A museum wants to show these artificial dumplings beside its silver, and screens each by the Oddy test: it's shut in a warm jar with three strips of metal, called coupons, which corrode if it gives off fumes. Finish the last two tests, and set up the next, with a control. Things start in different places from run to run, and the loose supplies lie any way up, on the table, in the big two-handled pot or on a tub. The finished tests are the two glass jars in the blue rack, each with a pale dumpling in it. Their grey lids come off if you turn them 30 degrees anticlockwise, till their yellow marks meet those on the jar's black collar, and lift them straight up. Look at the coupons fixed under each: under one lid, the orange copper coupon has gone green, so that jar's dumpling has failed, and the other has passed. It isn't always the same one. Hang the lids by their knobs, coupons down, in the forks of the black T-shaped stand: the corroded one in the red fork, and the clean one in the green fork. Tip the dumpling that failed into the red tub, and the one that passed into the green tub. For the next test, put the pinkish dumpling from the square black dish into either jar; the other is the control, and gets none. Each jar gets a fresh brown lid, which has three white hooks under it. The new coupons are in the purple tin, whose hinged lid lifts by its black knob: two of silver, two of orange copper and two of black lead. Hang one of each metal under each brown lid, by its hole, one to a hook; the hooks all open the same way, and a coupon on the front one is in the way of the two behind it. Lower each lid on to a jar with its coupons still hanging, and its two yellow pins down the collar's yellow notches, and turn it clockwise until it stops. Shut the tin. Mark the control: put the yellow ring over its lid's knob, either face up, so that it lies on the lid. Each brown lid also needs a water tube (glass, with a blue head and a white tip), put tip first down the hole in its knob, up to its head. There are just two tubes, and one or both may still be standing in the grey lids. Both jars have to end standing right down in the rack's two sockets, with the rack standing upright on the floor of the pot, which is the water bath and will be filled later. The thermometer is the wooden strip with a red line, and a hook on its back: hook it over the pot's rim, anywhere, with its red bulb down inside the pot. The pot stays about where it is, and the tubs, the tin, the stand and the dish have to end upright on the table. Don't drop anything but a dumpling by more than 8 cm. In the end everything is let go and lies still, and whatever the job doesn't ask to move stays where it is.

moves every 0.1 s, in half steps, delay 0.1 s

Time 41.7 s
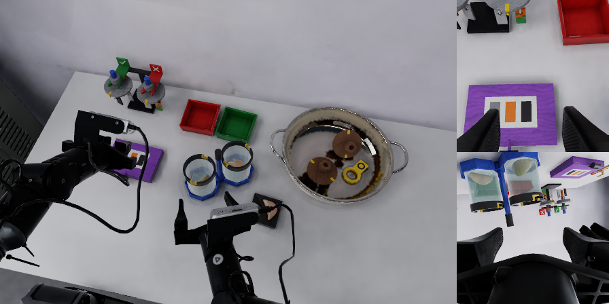C561 R480663316481537591402491483088 L440651340518567572596503473039

R485588526503532475500 L531494409527522490500
R502600536502536473500 L526496429523520491500
R508582547502536481500 L516496462515512495500
R511558553502532489500 L507496486509504496500
R512530538503520493500 L502494500505500497500
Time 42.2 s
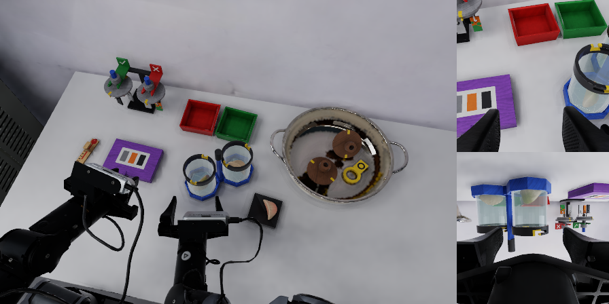C561 R477680323507537593400504506088 L446650323533553578592502460039

R511514522503510495500 L499498504
R506508509501504496500 L499500504
R503506505 L499500504
R503506503 L499500504
R503506503
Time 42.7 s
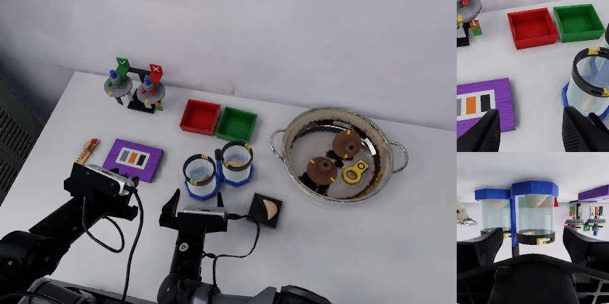C561 R479682327513536592401504512088 L446649323533552579592502460039

R500506502
hold
hold
hold
hold
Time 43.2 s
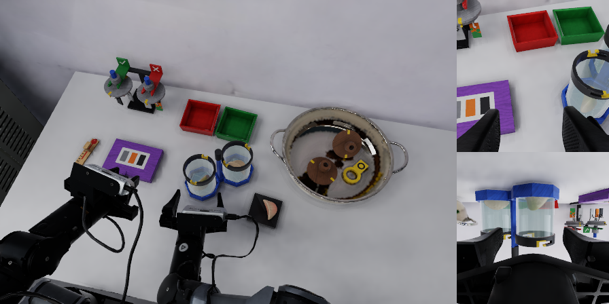C561 R479683327514536592401506512088 L446649323534551579592502460039

R499502516
R498504529502500500500
R499508541
R496512546502496498500
R494512548502494498500
R492514549502494498500
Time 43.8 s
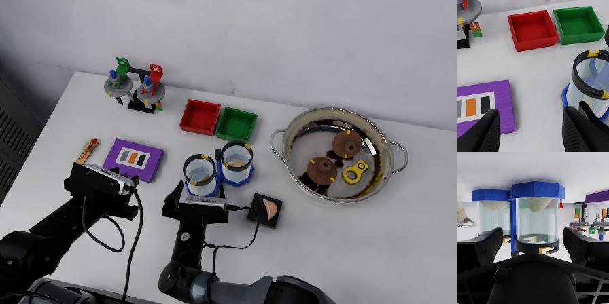C561 R480684334516535592401507515088 L446649323533551579592502460039

R491512545
R492512541
R491508526
R490504512
R490502502
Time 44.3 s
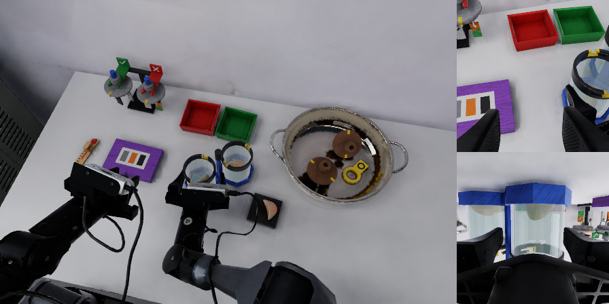C561 R481686342516534593401507514088 L446649323533552579592502460039

R490500500
R490500500
R490502500
R492500500
R496500499
